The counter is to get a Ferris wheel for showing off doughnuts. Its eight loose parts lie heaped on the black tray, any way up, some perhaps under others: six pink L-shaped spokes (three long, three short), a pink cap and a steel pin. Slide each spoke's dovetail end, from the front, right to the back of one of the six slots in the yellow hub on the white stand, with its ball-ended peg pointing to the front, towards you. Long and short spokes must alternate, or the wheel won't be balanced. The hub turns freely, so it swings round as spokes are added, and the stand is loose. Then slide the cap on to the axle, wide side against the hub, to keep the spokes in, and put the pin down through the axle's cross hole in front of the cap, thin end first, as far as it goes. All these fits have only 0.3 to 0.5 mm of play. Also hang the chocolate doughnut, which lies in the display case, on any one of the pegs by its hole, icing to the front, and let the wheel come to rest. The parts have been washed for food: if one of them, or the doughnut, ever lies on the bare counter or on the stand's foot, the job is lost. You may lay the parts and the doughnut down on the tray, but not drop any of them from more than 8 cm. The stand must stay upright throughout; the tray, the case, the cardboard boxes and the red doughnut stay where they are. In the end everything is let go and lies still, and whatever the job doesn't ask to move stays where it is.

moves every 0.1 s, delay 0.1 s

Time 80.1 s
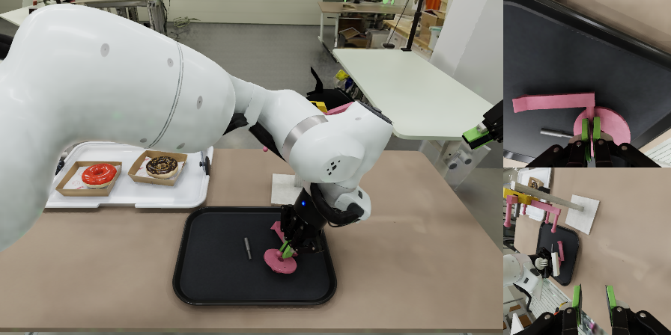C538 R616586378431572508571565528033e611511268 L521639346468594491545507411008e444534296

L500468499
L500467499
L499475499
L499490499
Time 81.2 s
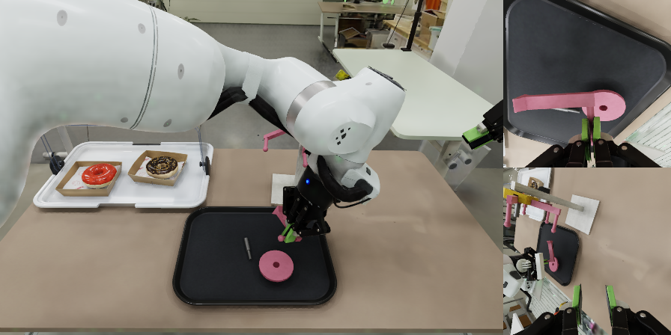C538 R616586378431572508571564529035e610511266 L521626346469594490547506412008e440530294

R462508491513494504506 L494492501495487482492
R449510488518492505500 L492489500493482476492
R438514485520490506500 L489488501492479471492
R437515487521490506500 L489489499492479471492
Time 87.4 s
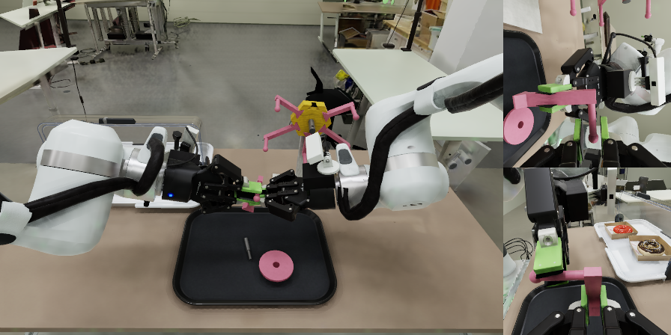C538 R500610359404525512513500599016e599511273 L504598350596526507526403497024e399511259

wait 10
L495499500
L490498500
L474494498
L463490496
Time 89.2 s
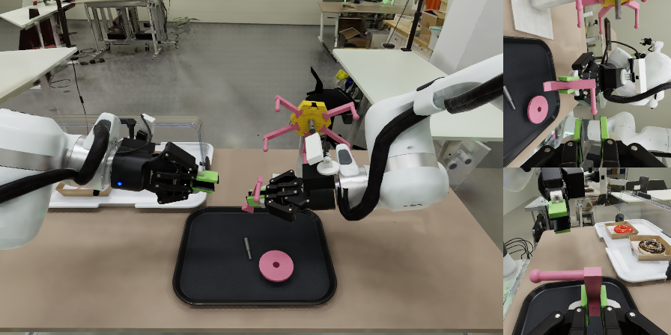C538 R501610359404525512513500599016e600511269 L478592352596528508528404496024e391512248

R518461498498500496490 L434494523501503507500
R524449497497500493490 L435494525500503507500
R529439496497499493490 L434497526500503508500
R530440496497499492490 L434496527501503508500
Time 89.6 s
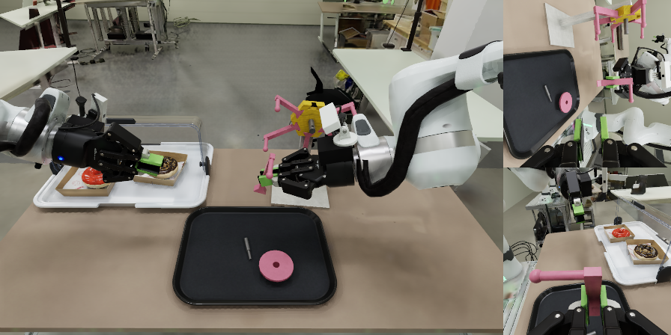C538 R508593358405530511513502599016e605511257 L454590360593536507537407494024e390513248

R530440498496499493490 L434495526501503508500
R530438498496499492490 L434496526500503508500
R529440500496499492490 L434496527500503508500
R528442502496500492490 L433497527501503508500
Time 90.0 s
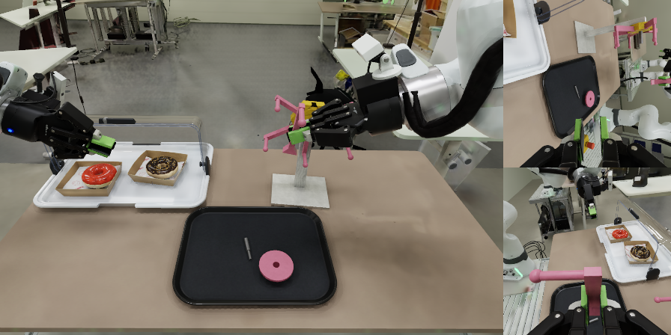C538 R521564357409541509512505599016e610513241 L423587373588548506548413491024e391512260

R523458518496499493490 L436497524501502508500
R518470533497499493490 L440496523500502508500
R511489556496499493490 L457497517500502505500
R507497567496499492490 L470499512499502503500
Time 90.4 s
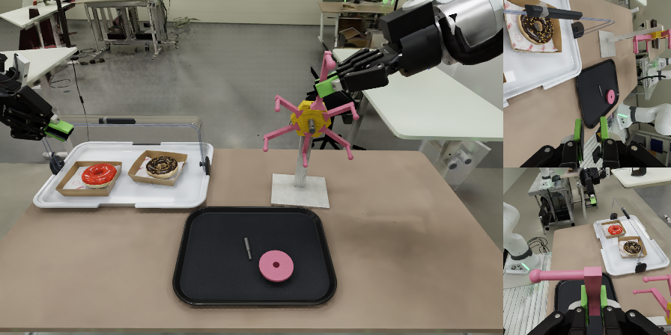C538 R529550369414550506512509599016e609513247 L399585383582557505557419488024e391512273

R505512560497499492490 L487501504
R505521548497499493490 L494500500
R503537526497499493490 L499501498
R502546516498499493490 L499502499
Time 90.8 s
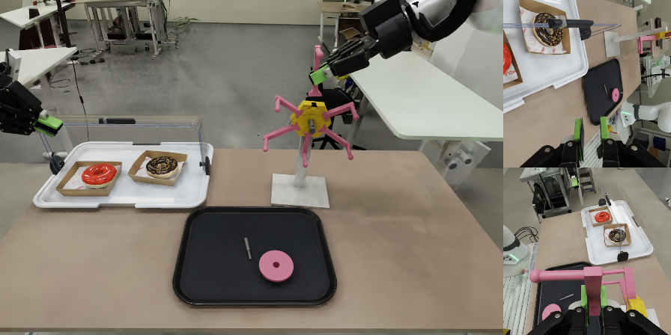C538 R531558388418558503512512599016e605511268 L397585384582557504557419488024e392513278

R501541514499500495490 L499502499
R501527518499501497490 L499501499
R502509517
R502502515
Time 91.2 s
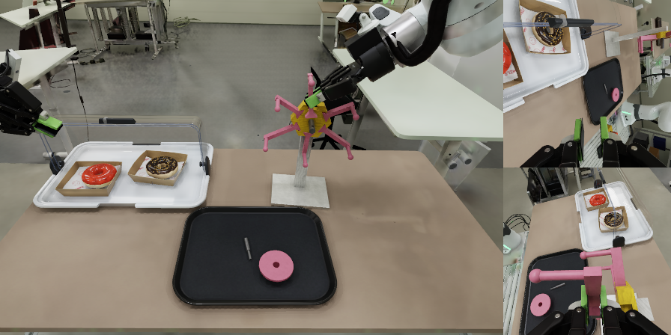C538 R531572394422563501512514598016e604512276 L397585384582557504557419488024e392513278

R501497507
R501498502
hold
hold
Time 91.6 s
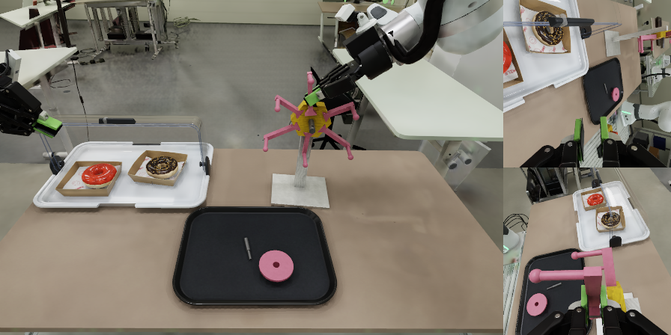C538 R532572397422563501512514598016e603512279 L396585384582557504557419488024e392513278

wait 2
R502499501500500503490
R504499501500499507490
R506499501500498510490
R507500502500498511490
R505498503501498510490
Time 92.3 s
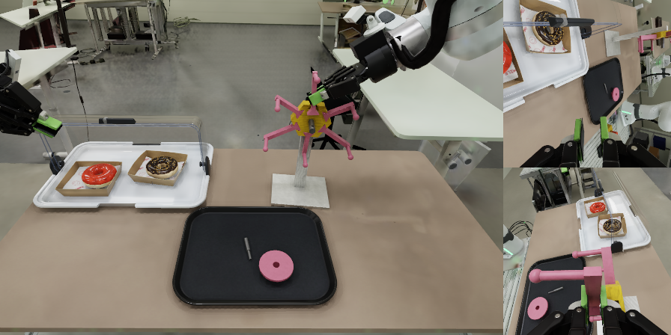C538 R534571397416554499509515598016e604512281 L396585384582557504557419488024e392513278

R505499504501499508490
R502499505500499504490
R500500505
R499498505
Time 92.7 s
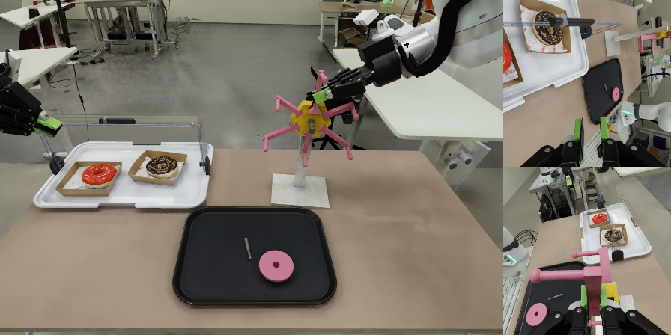C538 R535571399412548498506515599016e604513283 L396585384582557504557419488024e392513278

R500499504
R500498502501500500490
R500499501503500500490
R500499501507501500490
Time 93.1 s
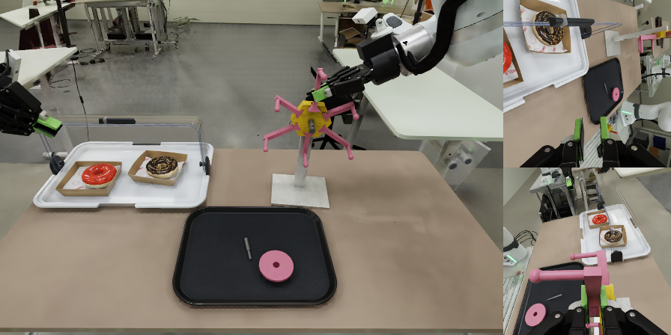C538 R535571399412548498506514599016e604513283 L396585384582557504557419488024e392513278

R500500501510501499490
R500500502510502500490
R500500503509501500490
R500500504505501500490
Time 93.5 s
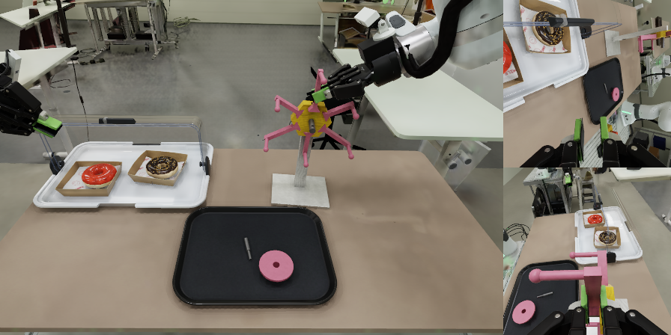C538 R535571399413548504506502600016e604512280 L396585384582557504557419488024e392513278

R500500504
R499499502
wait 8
R500499503
R500499506
R500499507
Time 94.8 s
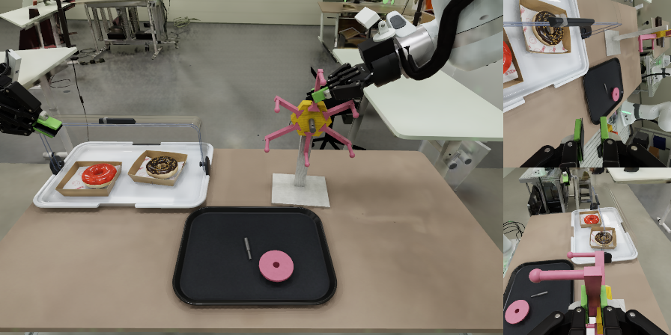C538 R535571401413549506507500600016e604512280 L396585384582557504557419488024e392513278

R500499506501500499490
R500499504
R500499504
R500499503
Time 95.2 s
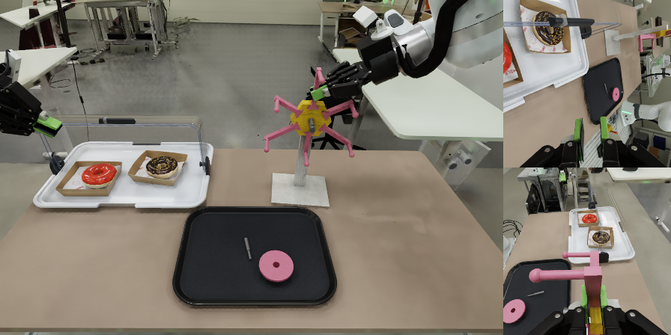C538 R535571403413549507507499600016e604513282 L396585384582557504557419488024e392513278

hold
hold
hold
R501499499500501500518
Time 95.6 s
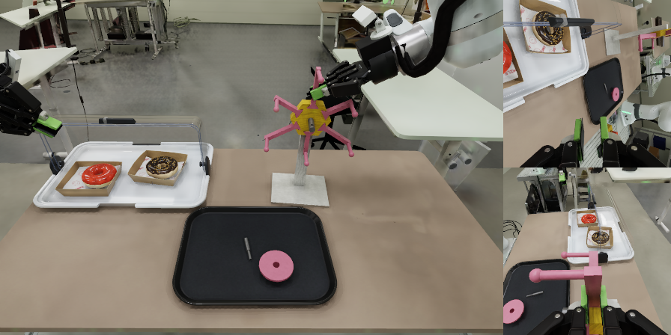C538 R535571403413549507507499600016e604513282 L396585384582557504557419488024e392513278

R501500499500501500518
R501500499500500500518
R501504498499499499510
R501505500
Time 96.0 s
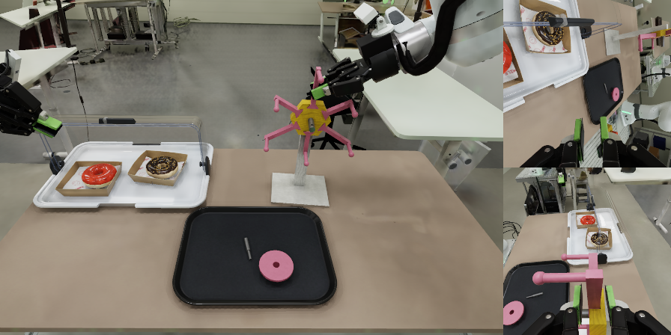C538 R535570403413549507508499600033e604513282 L396585384582557504557419488024e392513278

hold
hold
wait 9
R504497499
R508495499
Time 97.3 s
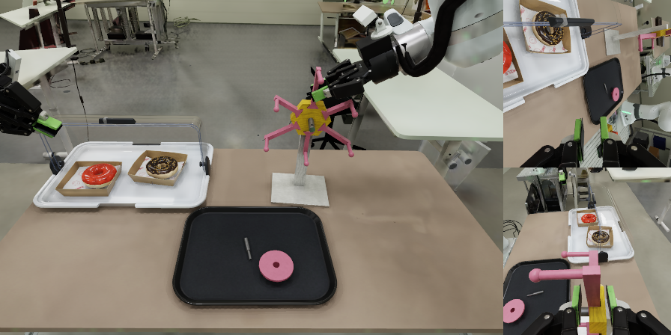C538 R536571403413550507507499600034e604513281 L396585384582557504557419488024e392513278

R515491491501499499500
R518489483501497498500
R514491463502493494540
R507495450503489491540
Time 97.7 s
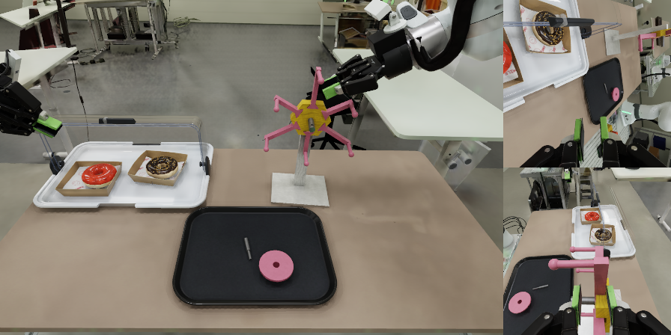C538 R541568399415552504503498600035e605512277 L396585384582557504557419488024e392513278

R499500438505487489540
R495502435505486489540
R490515440504486488534
R486523448504486488525
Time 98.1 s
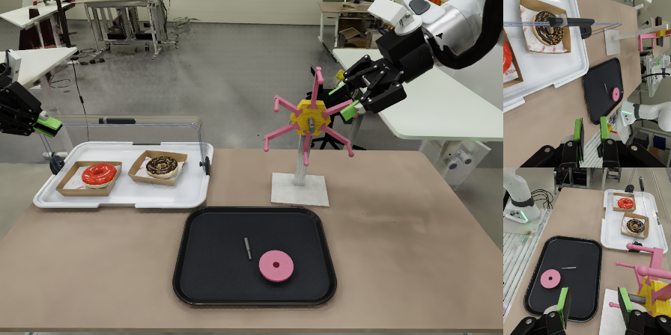C538 R540568371426566490480493598070e607510262 L396585384582557504557419488024e392513278

R480539461505485488517
R476548468505485488508
R473554473505486488500
R472554474505486488500
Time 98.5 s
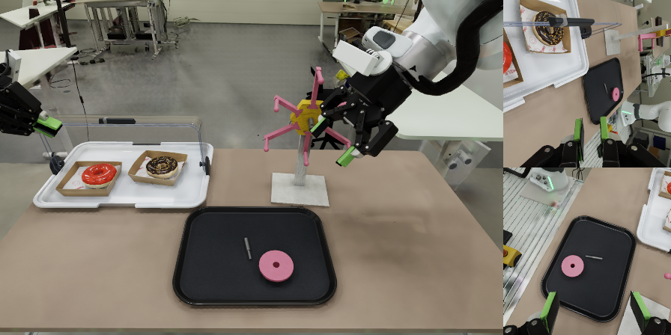C538 R531587355443579479457493590087e606511257 L396585384582557504557419488024e392513278

R473553475506486489500
R473554475505486489500
R479557481505486488500
R485559486505485488500
